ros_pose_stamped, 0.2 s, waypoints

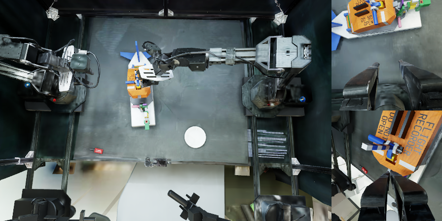R -2 81 173, -18 59 -79, 23 -76 -61, 0. L -6 267 256, 0 -48 -88, -100 1 0, 31. Camera -248 -16 963, 18 0 -98, 3 -100 0
right_pose: {position: {x: -0.0018, y: 0.0806, z: 0.1730}, orientation: {x: -0.936, y: -0.138, z: 0.048, w: 0.321}}
right_gripper: {position: 0.0000}
left_pose: {position: {x: -0.0063, y: 0.2669, z: 0.2556}, orientation: {x: 0.682, y: -0.689, z: 0.174, w: 0.174}}
left_gripper: {position: 0.0307}

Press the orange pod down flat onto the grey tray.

right_pose: {position: {x: -0.0020, y: 0.0805, z: 0.1728}, orientation: {x: -0.936, y: -0.139, z: 0.048, w: 0.320}}
right_gripper: {position: 0.0004}
left_pose: {position: {x: -0.0062, y: 0.2665, z: 0.2576}, orientation: {x: 0.683, y: -0.687, z: 0.174, w: 0.175}}
left_gripper: {position: 0.0304}
